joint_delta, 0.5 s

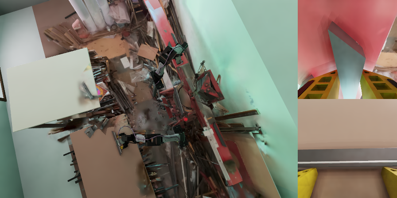R joints 161 148 88 24 -17 -12, -587 -153 -66, -82 -1 -57, -2 100 0, 94. L joints 26 99 56 -37 -11 115, 276 478 16, 7 24 -97, -100 -2 -7, 27. Camera -248 -97 1397, 7 17 -98, 93 -36 0

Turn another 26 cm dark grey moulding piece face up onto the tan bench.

R517602673452526527501 L500500500501500500473
